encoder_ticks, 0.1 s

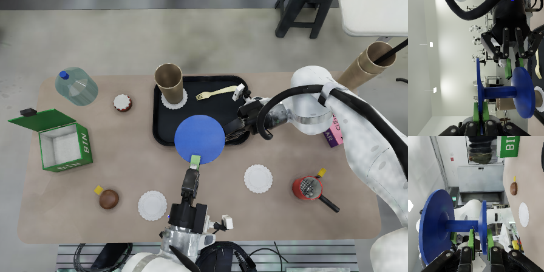R joints 2 30 10 -107 77 85 -45, 486 -38 170, -40 92 2, -1 1 -100, 19. L joints -51 -9 -11 -149 121 114 -58, 416 9 238, 98 -19 1, 0 -3 -100, 6. Camera 314 -17 875, 25 1 -97, -1 -100 -1
2075,2387,2160,825,2929,3011,1532,19,1464,1940,1924,357,3426,3343,1391,6

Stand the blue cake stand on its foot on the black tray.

2074,2388,2157,827,2925,3010,1535,28,1464,1939,1924,358,3426,3341,1391,0
